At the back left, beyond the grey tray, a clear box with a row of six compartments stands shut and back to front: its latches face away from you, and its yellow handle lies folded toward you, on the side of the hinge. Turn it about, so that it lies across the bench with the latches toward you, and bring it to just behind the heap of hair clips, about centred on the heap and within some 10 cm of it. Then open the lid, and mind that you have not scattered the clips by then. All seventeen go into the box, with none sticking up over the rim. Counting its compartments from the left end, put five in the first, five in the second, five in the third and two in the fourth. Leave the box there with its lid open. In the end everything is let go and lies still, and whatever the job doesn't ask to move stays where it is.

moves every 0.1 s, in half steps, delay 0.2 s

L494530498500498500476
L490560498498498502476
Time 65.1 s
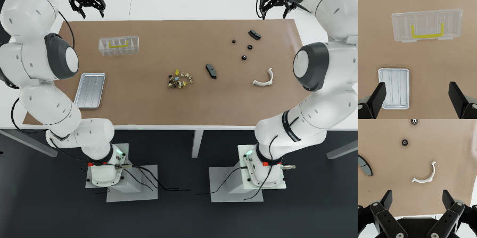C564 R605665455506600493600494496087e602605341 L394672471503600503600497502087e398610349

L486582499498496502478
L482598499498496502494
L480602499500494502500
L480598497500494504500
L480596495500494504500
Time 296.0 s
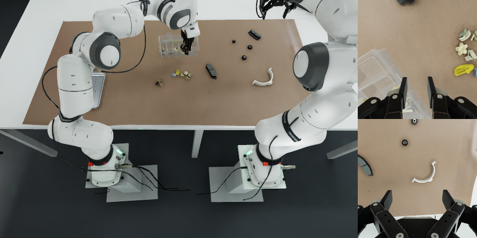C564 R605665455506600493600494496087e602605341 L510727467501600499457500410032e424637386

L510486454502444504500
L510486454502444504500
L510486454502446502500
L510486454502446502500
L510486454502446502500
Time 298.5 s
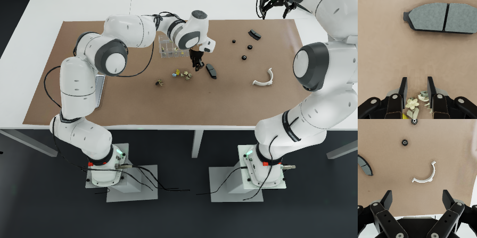C564 R605665455506600493600494496087e602605341 L521739448501600499542498409032e431633379

L498512500
L494522498
L488526494
L480528491
L469518485
L459508482
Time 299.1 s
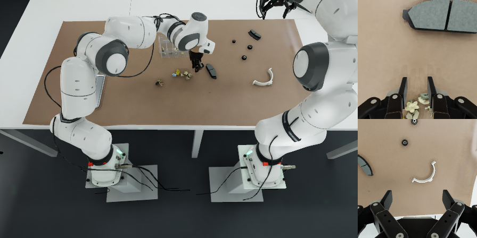C564 R605665455506600493600494496087e602605341 L520742447501600499542499409032e431633379

L443496476
L427486471
L415480463
L410478457
L410478451
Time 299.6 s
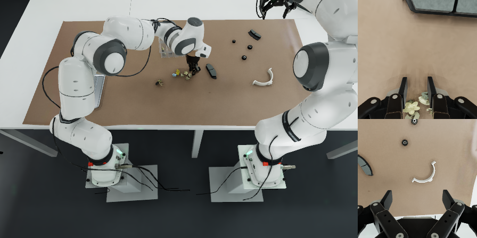C564 R605665455506600493600494496087e602605341 L515746445500600499543499410032e429631378

L412478451
L412480449
L414480451
L414480451
L414480451
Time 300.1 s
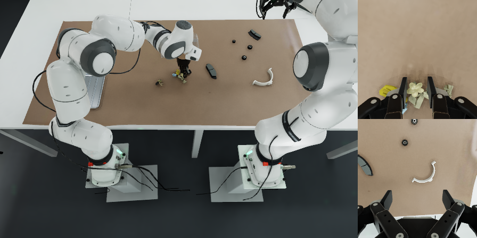C564 R605665455506600493600494496087e602605341 L502745440500600499544499410032e422623371

L416478451
L416476453
L439436462
L461396473
L479362483
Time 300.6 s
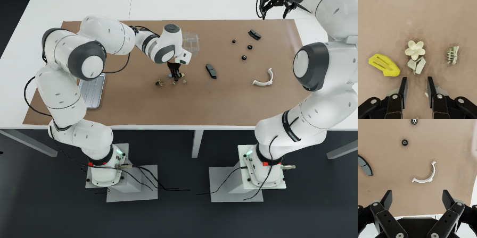C564 R605665455506600493600494496087e602605341 L489744434500600499544499410032e417617362

L487344484
L489380486
L489424486
L489466486
L491490486
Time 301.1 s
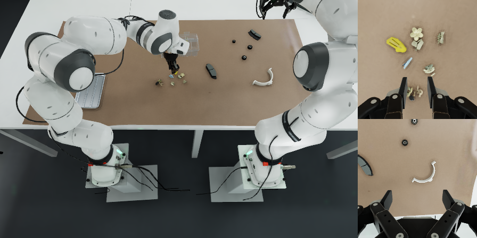C564 R605665455506600493600494496087e602605341 L487724433500600501544501410032e414611350

L491496486
L492496488
L492496488
L492496488
L493496486
L493496486
L494494490
L494494490
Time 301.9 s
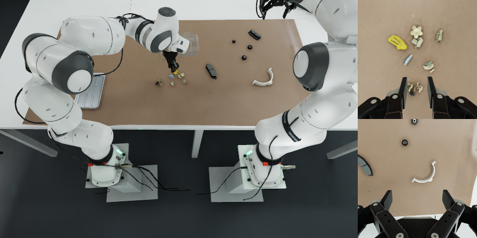C564 R605665455506600493600494496087e602605341 L487722433500600501544501410032e413610348

L496494490
L496494490
L496494490
L496494492
L494494492
L494494494
L496494494
L496492494
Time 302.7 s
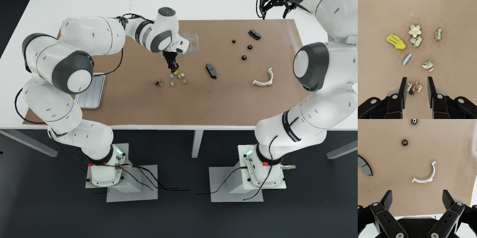C564 R605665455506600493600494496087e602605341 L486722432500600500543500410032e413610348

L496492494
L496492494
L506494494500516500522
L516496493500532500522
L526496493500544500520
L532498497500550500508
L536498501500552500500
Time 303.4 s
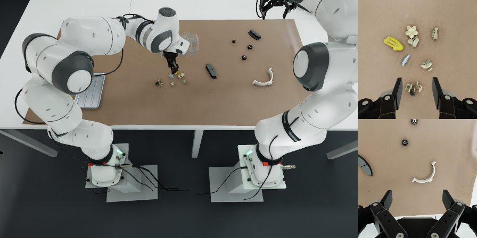C564 R605665455506600493600494496087e602605341 L487722431500600500535500406050e414611348

L538502505500552500500
L540506506500552502500
L542510508498552502500
L542512510500554504500
L540512512500554504500
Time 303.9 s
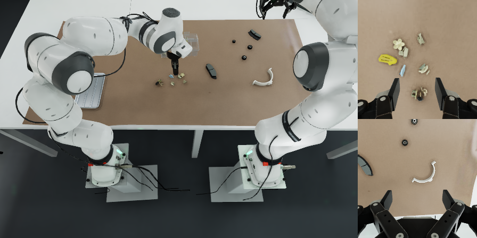C564 R605665455506600493600494496087e602605341 L493721429501600500503500400054e414611349

L540514512500554504500
L538516511500554504500
L534518511502554504500
L532520511502554504500
L532532511502544502500
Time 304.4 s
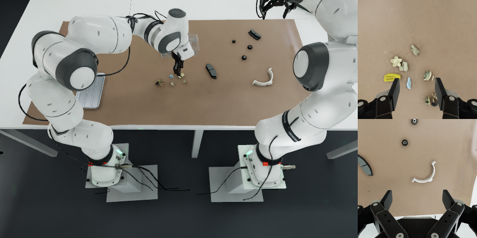C564 R605665455506600493600494496087e602605341 L498723429501600499470500405054e416612353

L535538513502532502500
L533540513502520502500
L531540515504512502500
L527538517504508500500
L521534517504506500500
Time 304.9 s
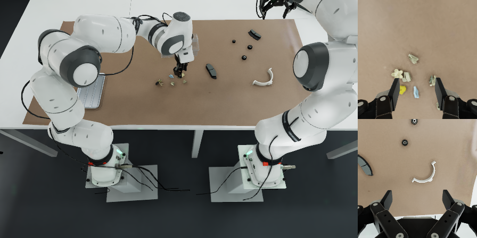C564 R605665455506600493600494496087e602605341 L501727428500600498450498413054e417614357

L519530517
L517528517
L517528517
L517528517
L515524515
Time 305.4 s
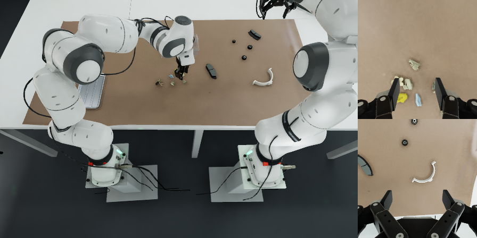C564 R605665455506600493600494496087e602605341 L503731428500600497448498415054e418616360

L515518515
L513514516
L513510516506500502500
L513510516506500502500
L513510516506500502500
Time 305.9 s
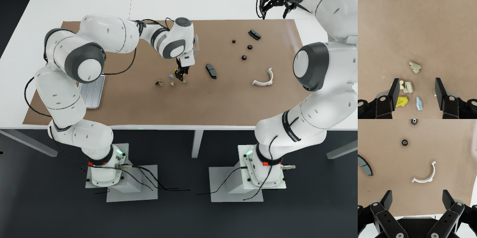C564 R605665455506600493600494496087e602605341 L503733429500600497448498415054e419617362

L513510516
L513510516
L513510514
L510508510
L506506506
L502502504
hold
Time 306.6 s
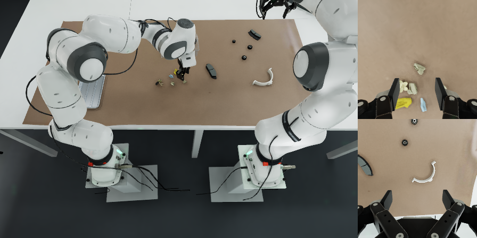C564 R605665455506600493600494496087e602605341 L504735430500600500447499415054e420618363

L498496500
L498494500
L496496498
L496496498
L496496498
L496496498
L496496498
L496496498
L496514498
L496528498
L496538498
L498536496
L498536494
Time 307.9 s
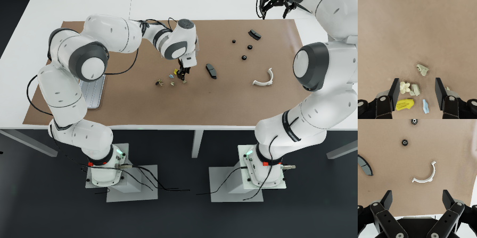C564 R605665455506600493600494496087e602605341 L505736431500600500448500415054e420618364

L498530494
L496528494
L496526494
L496524496
L496524496
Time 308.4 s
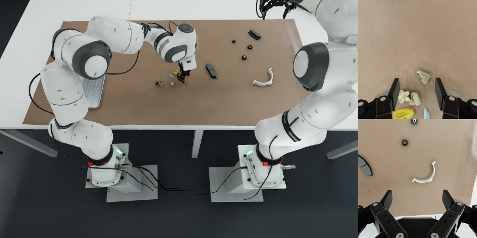C564 R605665455506600493600494496087e602605341 L505742431500600500448499415054e421620367

L496522496
L496518494
L496512494
L496508494
L494504496
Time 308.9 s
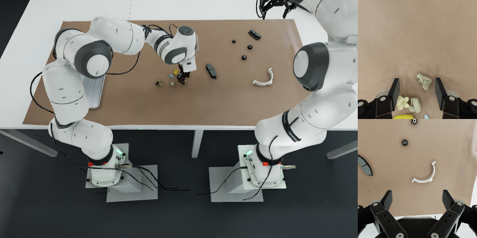C564 R605665455506600493600494496087e602605341 L505745431500600500448499415054e422621368

L494504496
L494504496
L496502496
L496502496
L496502496
L496500496
L496500498
L496500498
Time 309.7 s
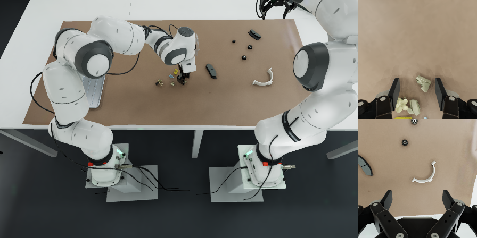C564 R605665455506600493600494496087e602605341 L505746431500600500448499415054e422621369

L496500498
L496500498
L496500498
L496498498
L496498498
L498496498
L498496500
L498496500500500500460
L498496500500500500460
L498496500500500500460
L498496500500500500464
L494498496500500500479
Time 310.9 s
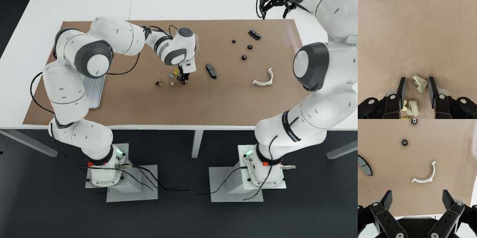C564 R605665455506600493600494496087e602605341 L505746431500600500448500415028e422621369

L494498496500500500482
L494498496500500500482
L494498496500500500482
L494498496
L494498496
L494498496
L494498496
L494460498
L496422498
L498402500498482500490
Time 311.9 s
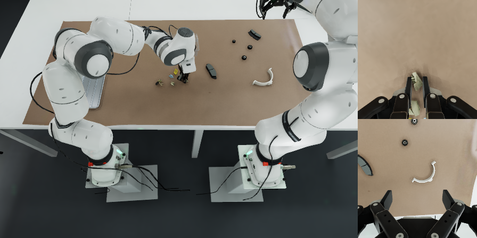C564 R605665455506600493600494496087e602605341 L505746431500600500448500415018e422621368

L500394496498468500490
L502396498498456500490
L506404498496450498490
L500388510494448498490
L495368522494446498490
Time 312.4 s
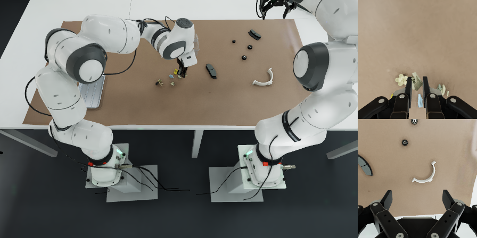C564 R605665455506600493600494496087e602605341 L503732431500600502462502408018e419616361

L487350537494446498490
L484340543496446498490
L491384530496462496490
L501430514494480496490
L510472500492492496490
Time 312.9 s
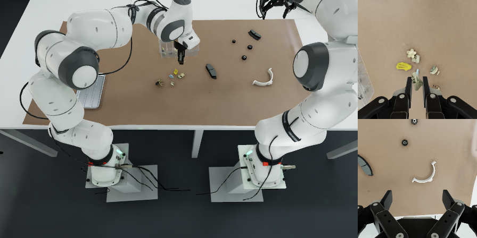C564 R605665455506600493600494496087e602605341 L499709437499600503495503400018e417613354

L512494496492496496490
L514496495492498496490
L514496495492498496490
L512496496492498496490
L512496496492498496490
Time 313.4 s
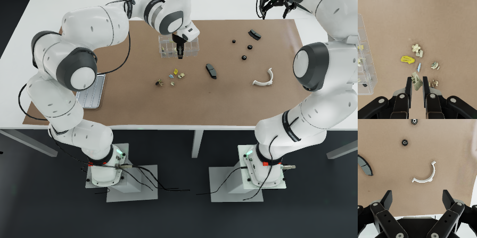C564 R605665455506600493600494496087e602605341 L498703438499600503500503400018e416612353

L512496496492498498490
L512496498492498498490
L512496498492500498490
L514496497494500496490
L514496497494500496490
L501504516494516496490
L487512533494532498490
L476520549492546498490
L470528559492552498490
L470532563494556496490
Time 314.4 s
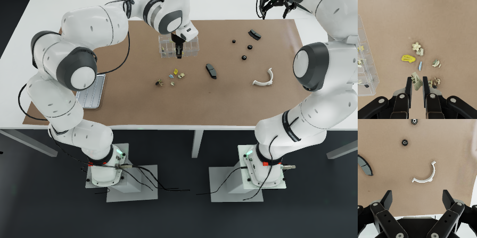C564 R605665455506600493600494496087e602605341 L496704440499600503493503400018e416612353

L477534567494556496490
L479532569496558496490
L479530571496558496490
L479530575498558496490
L479528577498558498490
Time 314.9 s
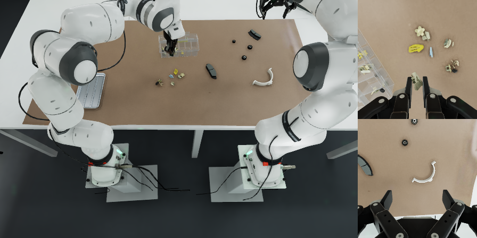C564 R605665455506600493600494496087e602605341 L487709448499600501461500408018e414614357

L479528579498558498490
L479530579498558498490
L483528583498558496490
L483528585498558496490
L487526585498558496490
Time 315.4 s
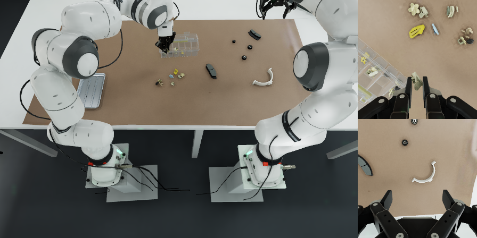C564 R605665455506600493600494496087e602605341 L479714459498600501432499427018e413616363

L493522582498558496490
L499520582498556496490
L501518582498556496490
L503516582496556498490
L503516582496558498490
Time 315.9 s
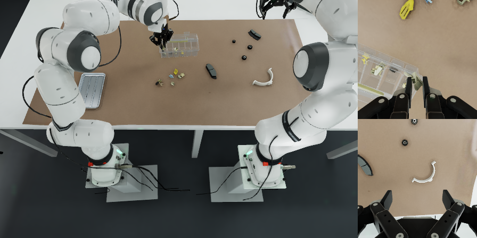C564 R605665455506600493600494496087e602605341 L473718470499600501411499455018e411620371

L503522576494554498490
L505528570494550498490
L504536558494534496490
L508538546494520496490
L507536536494512496490
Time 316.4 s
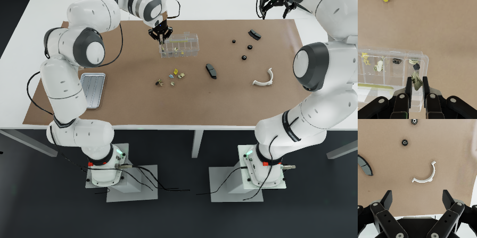C564 R605665455506600493600494496087e602605341 L472721481498600502401499486018e411626379

L509524530496508496490
L509520526496506498490
L509518526
L509522524
L511524524
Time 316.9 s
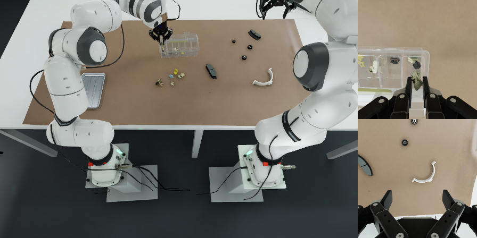C564 R605665455506600493600494496087e602605341 L471726484499600501400499491018e411630383

L511526524
L511524526
L513518526
L513514526
L513510524
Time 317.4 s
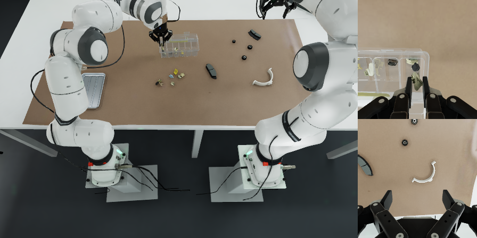C564 R605665455506600493600494496087e602605341 L471729484498600500400498492018e411631385

L513508524
L513508524
L513508524
L513508524
L513508522
L511508520
L509504518
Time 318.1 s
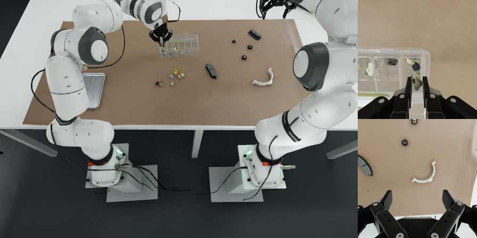C564 R605665455506600493600494496087e602605341 L471729484498600500400498492018e411632385

L509502518
L509500518
L509500518
L509502516
L509502516
L509502516
L507502516
L507502516
L507502516
L507502516
L507502516
L507502514
L504502510
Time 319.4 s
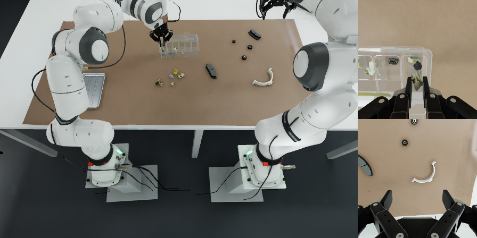C564 R605665455506600493600494496087e602605341 L472730485499600500400499492018e412633386

L502500504
hold
L496496496
L496496494
L496496494
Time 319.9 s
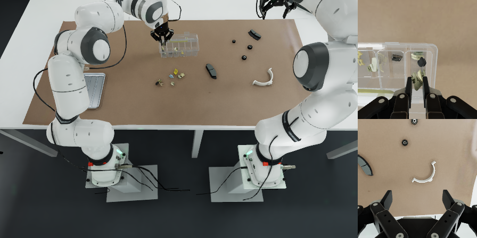C564 R605665455506600493600494496087e602605341 L473730487500600500400500493018e412635388

L496498496
L496498496
L496498496
L496498496
L496498496
L496498496500500500514
L498498496500500500507
L498498496500500500507
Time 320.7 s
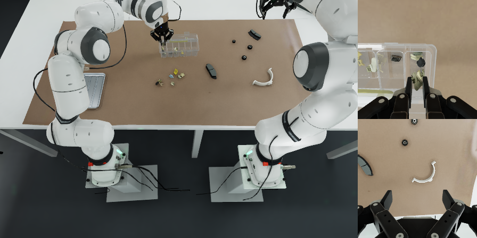C564 R605665455506600493600494496087e602605341 L473730487500600499400500493018e412635388

L498498496
L498498496
L498498496
L498498496
L498498496
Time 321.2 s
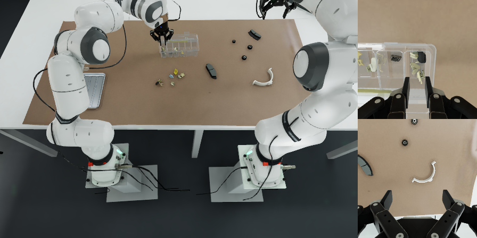C564 R605665455506600493600494496087e602605341 L472730487500600499400500493025e412635388

L498498496
L498498496
L498480496
L498462496
L505460468500492500529
L512466440502482500529
L519478411500474500527
L513488421500478498515
L513492415502476498500
